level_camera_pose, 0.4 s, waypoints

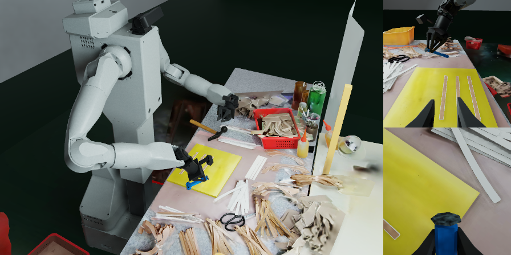R 55 1225 1360, 54 81 21, 17 13 -98, 20. L 157 1146 1752, -43 1 -90, -90 0 43, 22. Camera 1327, 0 56 83, 100 0 0
R514806590554581521517513402020 L539787688457501410410500543022

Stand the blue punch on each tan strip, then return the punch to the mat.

R516819578524597504500504400000 L539786688457500410410500543022
